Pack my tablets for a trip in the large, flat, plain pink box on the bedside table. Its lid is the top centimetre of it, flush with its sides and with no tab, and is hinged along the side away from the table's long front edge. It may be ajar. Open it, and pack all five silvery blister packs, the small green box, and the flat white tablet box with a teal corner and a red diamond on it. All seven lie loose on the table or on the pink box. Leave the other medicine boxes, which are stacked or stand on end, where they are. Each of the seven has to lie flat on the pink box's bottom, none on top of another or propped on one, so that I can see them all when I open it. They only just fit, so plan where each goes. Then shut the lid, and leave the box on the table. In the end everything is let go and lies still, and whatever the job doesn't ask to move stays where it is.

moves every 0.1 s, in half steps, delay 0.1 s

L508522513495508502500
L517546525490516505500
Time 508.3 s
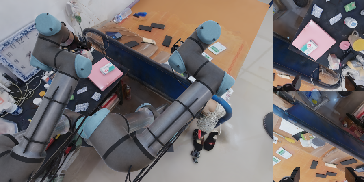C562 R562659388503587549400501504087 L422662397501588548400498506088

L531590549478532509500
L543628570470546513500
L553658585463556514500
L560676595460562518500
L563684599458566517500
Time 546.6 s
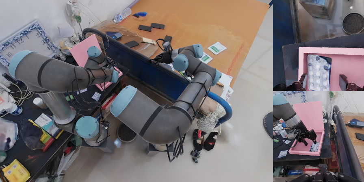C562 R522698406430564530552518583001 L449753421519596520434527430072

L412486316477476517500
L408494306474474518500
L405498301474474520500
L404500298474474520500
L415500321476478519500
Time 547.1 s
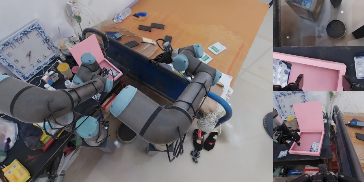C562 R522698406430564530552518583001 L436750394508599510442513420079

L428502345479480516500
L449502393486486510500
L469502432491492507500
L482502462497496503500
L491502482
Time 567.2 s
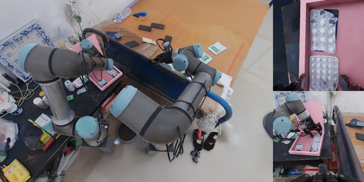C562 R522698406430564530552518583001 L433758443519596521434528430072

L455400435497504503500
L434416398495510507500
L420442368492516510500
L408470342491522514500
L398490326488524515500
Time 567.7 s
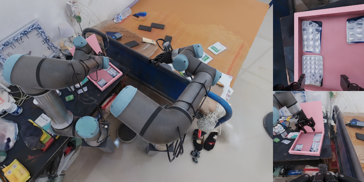C562 R522698406430564530552518583001 L425746430517597518430525433072

L394502314488526515500
L392510309488526515500
L385512309488526515500
L383514310488526517500
L371514319488526517500
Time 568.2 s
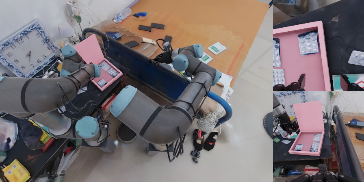C562 R522698406430564530552518583001 L410746405512599511421516441072

L362516326488526517500
L350516336488526517500
L341514344488526517500
L356512368489524513500
L372510387490520511500
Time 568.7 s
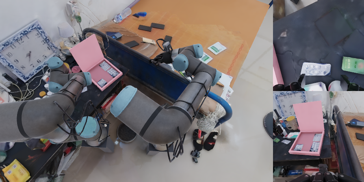C562 R522698406430564530552518583001 L386749377503600504412504452072

L411508422493514508500
L445506451494510504500
L470504472497506503500
L486502486
L494502492
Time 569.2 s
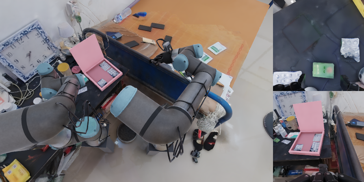C562 R522698406430564530552518583001 L375749368500600501409500458072

L498502495
hold
hold
hold
hold
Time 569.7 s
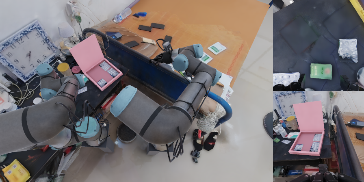C562 R522698406430564530552518583001 L375750367500600500409500458072

hold
L501512503
L501524503
L501548503
L501570503
L501574503
L501572503
L502556501
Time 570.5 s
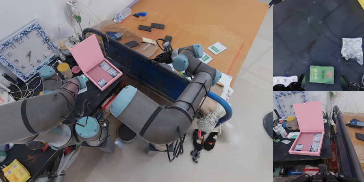C562 R522698406430564530552518583001 L375758368500600500409500458072

L502542501
L500526500
L500516500
L500508500
L500504500
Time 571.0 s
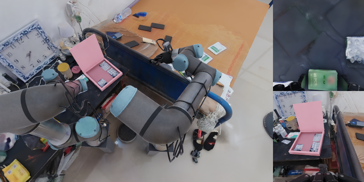C562 R522698406430564530552518583001 L375763368500600500409500458072

hold
hold
hold
L499500502500500500460
L499498502500500500460
L500496500500500500460
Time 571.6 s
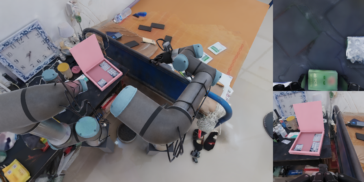C562 R522698406430564530552518583001 L375763368500600500409500458072

L499496502
L499494502500500500460
L499494502500500500460
L499494502500500500460
L499496502500500500460
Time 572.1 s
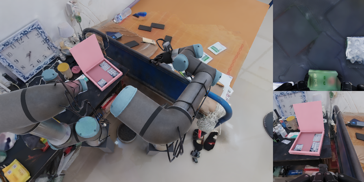C562 R522698406430564530552518583001 L375763368500600500409500458054

hold
hold
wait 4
L500474500
L500448500
L531428520500494500490
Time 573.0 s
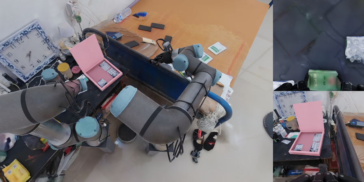C562 R522698406430564530552518583001 L375761368500600500409500458054

L561418538500490500490
L602434566500482500490
L631452587500478500490
L655470602500474500490
L671484611500470500490
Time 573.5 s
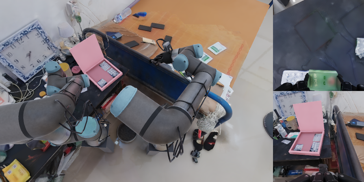C562 R522698406430564530552518583001 L387751377500600500413500451054

L679490617500470500490
L685496619500468500490
L687498619500468500490
L686498621500468500490
L688498622500468500490
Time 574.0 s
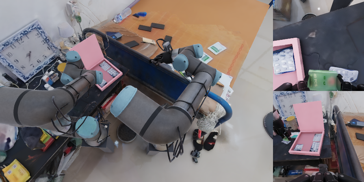C562 R522698406430564530552518583001 L414750395500600500422500438054

L688498622500468500490
L666500608500472500490
L644500591500476500490
L601502563500484500490
L563502537500490500490
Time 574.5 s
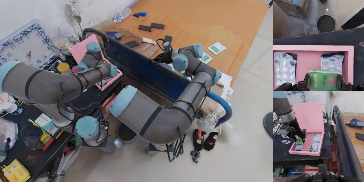C562 R522698406430564530552518583001 L437749410500600500431500428054

L535502521
L518502509
L509502503
L504502501
hold
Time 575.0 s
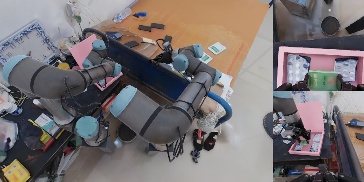C562 R522698406430564530552518583001 L443749414500600500434500425054

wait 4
L505508493
L511514487
L522532474
L532546465
L528554470
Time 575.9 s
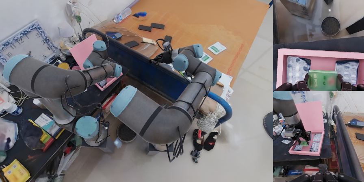C562 R522698406430564530552518583001 L445751412500600500434500425054

L519560477
L512550485
L505540491
L502526494
L501516496
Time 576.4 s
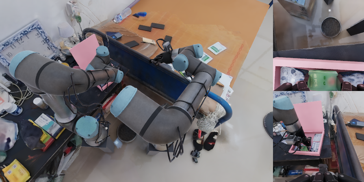C562 R522698406430564530552518583001 L448759409500600500434500425054

L499510497
L499506497
hold
hold
hold
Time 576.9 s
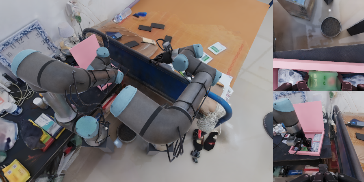C562 R522698406430564530552518583001 L447760409500600500434500425054

hold
hold
L500498500500500500514
L500498500500500500511
L500498500500500500511
L502498501500500500511
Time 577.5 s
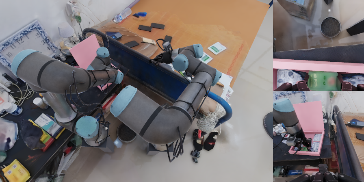C562 R522698406430564530552518583001 L447760409500600500434500425054

L501498503500500500510
hold
hold
hold
hold
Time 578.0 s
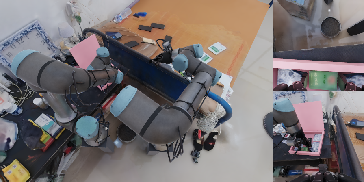C562 R522698406430564530552518583001 L447760409500600500434500425065

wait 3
L499478497
L499454497
L468438476500504500500
L440432455500508500500
L403446427500512500500
L375464405500516500500
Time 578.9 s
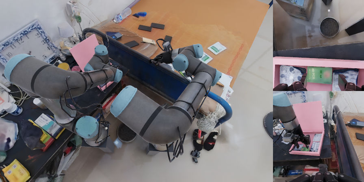C562 R522698406430564530552518583001 L443753406500600500432500427065

L355478389500518500500
L343488381500518500500
L337494374500518500500
L333498373500518500500
L334500371500520500500
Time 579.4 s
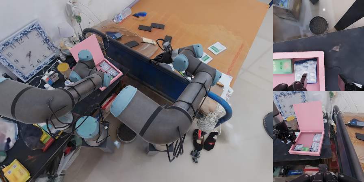C562 R522698406430564530552518583001 L423750391500600500426500433065

L332500370500520500500
L334500369500520500500
L334500369500520500500
L334500369500520500500
L334500369500520500500
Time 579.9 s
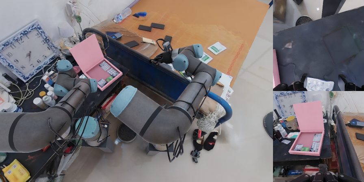C562 R522698406430564530552518583001 L398750373500600500420500441065

L334498369500520500500
L335498367500520500500
L357498383500516500500
L376498401500514500500
L416498432500510500500
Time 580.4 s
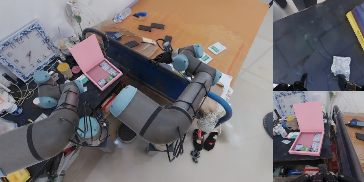C562 R522698406430564530552518583001 L373750354500600500414500449065

L447500458500506500500
L472500477
L485500488
L493500495
L497500497
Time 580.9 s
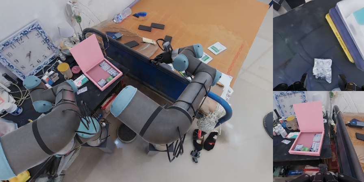C562 R522698406430564530552518583001 L365750347500600500412500452065

L498498499
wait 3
L503512499
L503526497
L503550497
L504570495
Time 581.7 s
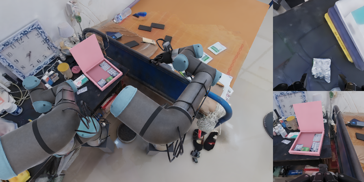C562 R522698406430564530552518583001 L364751347500600500412500452065

L503574497
L503574497
L503560497
L503546499
L503530499
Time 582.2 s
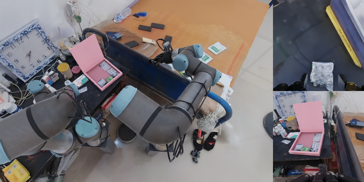C562 R522698406430564530552518583001 L364761347500600500412500452065

L503518499
L503510499
L503506499
L503504499
hold
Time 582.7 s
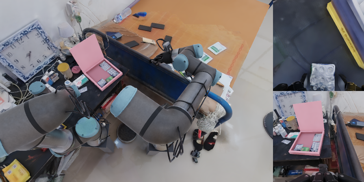C562 R522698406430564530552518583001 L365763347500600500412500452065

hold
hold
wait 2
L498498499500502500460
L498498499500502500460
L498498499500502500460
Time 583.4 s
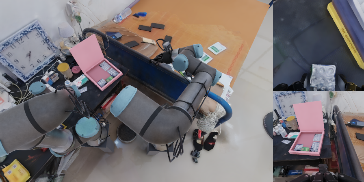C562 R522698406430564530552518583001 L365763347500600500412500452065

L498498499
L499496502500500500460
L499498502500500500460
L499498502500500500460
L500500500500500500460
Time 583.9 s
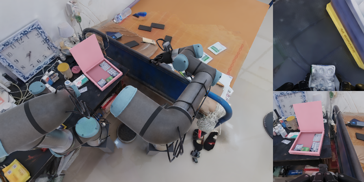C562 R522698406430564530552518583001 L365763347500600500412500453051

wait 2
L500476500
L500450500
L522428523500498500490
L546414544500496500490
L577428576500492500490
L602446600500488500490
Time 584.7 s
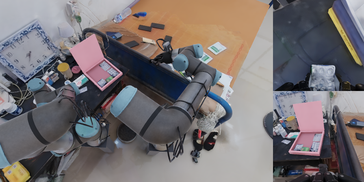C562 R522698406430564530552518583001 L368754350500600500412500452051

L625468621500486500490
L640482632500484500490
L648490639500484500490
L652494645500484500490
L654496646500484500490
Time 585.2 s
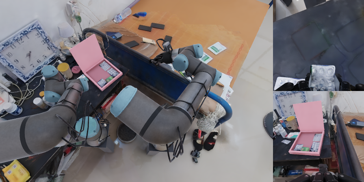C562 R522698406430564530552518583001 L385750367500600500416500446051

L655498648500484500490
L657498649500484500490
L657500649500484500490
L657500649500484500490
L657500649500482500490
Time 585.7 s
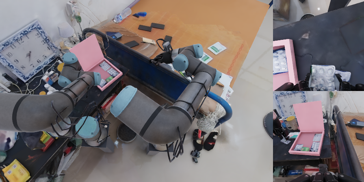C562 R522698406430564530552518583001 L408750389500600500421500439051

L657500649500482500490
L657500649500482500490
L639500630500486500490
L617500612500488500490
L581502576500492500490
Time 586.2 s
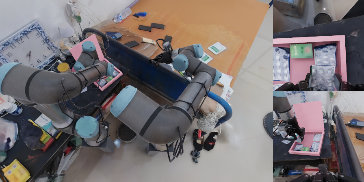C562 R522698406430564530552518583001 L432749413500600500427500432051

L551502548
L529502525
L515502512
L507502505
hold
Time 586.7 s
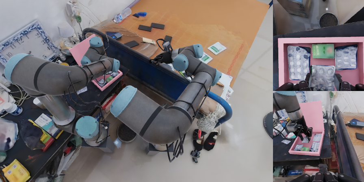C562 R522698406430564530552518583001 L438749419500600500428500430051

hold
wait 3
L499508497
L499518497
L501536498
L501554496
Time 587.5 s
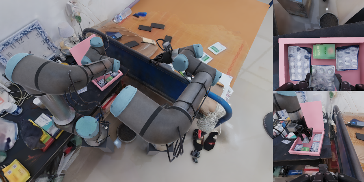C562 R522698406430564530552518583001 L439750419500600500428500430051

L501558498
L501556498
L501544498
L501534498
L501522498
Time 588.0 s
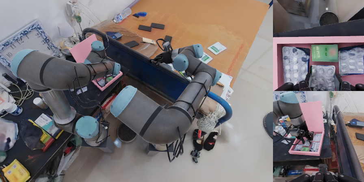C562 R522698406430564530552518583001 L439758419500600500428500430051

L503514499
L502508501
L502504501
hold
hold
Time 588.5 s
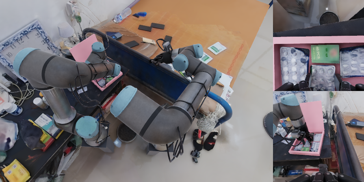C562 R522698406430564530552518583001 L439760419500600500428500430051

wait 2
L500500500500500500514
L500500500500500500509
L500498500500500500509
L500498500500500500509
L500498500500500500509
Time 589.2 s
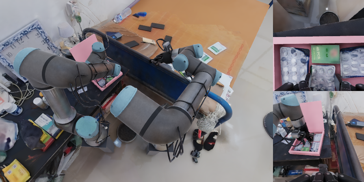C562 R522698406430564530552518583001 L439760419500600500428500430061

hold
hold
hold
L498472499
L495446496
L470438477500476500490
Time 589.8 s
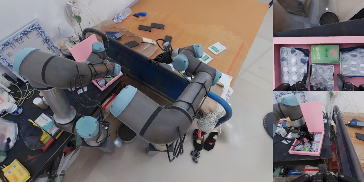C562 R522698406430564530552518583001 L439759419500600500428500430060

L443436457500454500490
L416452436500426500490
L399468420500406500490
L386482409500394500500
L378490402500388500500
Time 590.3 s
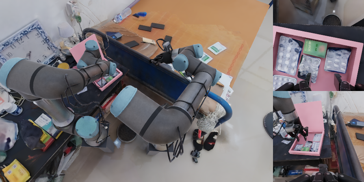C562 R522698406430564530552518583001 L430751412500600500449500414049

L373494398500384500500
L370496394500382500500
L368498394500382500500
L369498392500380500500
L385498404500396500500
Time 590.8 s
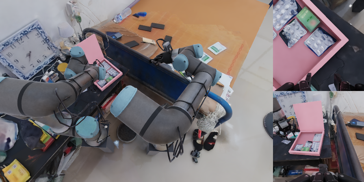C562 R522698406430564530552518583001 L409749396500600500513500401049

L400498418500410500500
L432500442498438499500
L456502461498460499500
L476502479498478499500
L489502488500488500500
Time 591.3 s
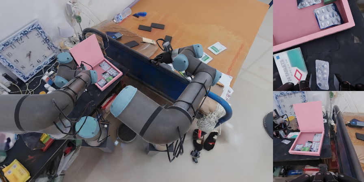C562 R522698406430564530552518583001 L397749387500600500549500413049

L494502494
L498502495
hold
hold
hold
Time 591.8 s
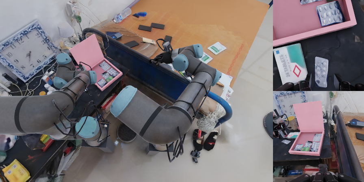C562 R522698406430564530552518583001 L397749386500600500551500414049

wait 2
L501512503
L501524503
L503550503
L504572501
L504576501
L502574501
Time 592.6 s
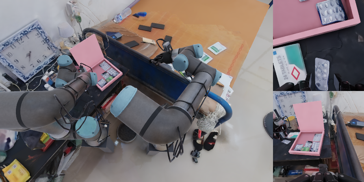C562 R522698406430564530552518583001 L397755386500600500551500414050

L502558501
L500542500
L500526500
L500516500
L501508498
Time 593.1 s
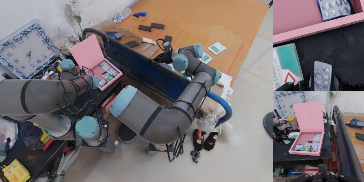C562 R522698406430564530552518583001 L397762386500600500551500414050

L501504498
hold
hold
hold
L502502501
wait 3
L500500500500500500460
L500500500500500500460
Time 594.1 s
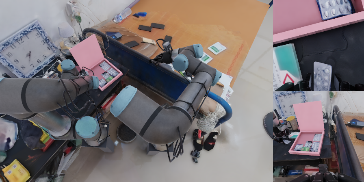C562 R522698406430564530552518583001 L397763386500600500551500414050

L500500500500500500460
L500498500
L500498500500500500462
L500498500500500500464
L500498500500500500464
